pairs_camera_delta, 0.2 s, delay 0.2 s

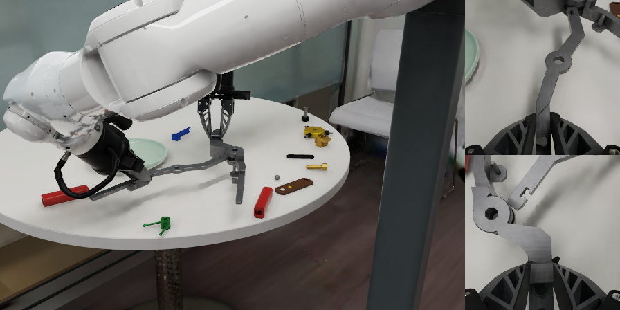R -36 -42 1085, -2 99 14, -99 -4 10, 22. L -170 42 938, 46 46 76, 75 26 -61, 12. Camera 465, 0 -92 -39

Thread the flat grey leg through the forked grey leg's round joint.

R: position x=-1 y=+0 z=-1 rotation rx=-0.1 ry=-0.1 rz=+0.1 grip=-22 | L: position x=-1 y=+0 z=-1 rotation rx=+0.1 ry=+0.0 rz=+0.0 grip=-12
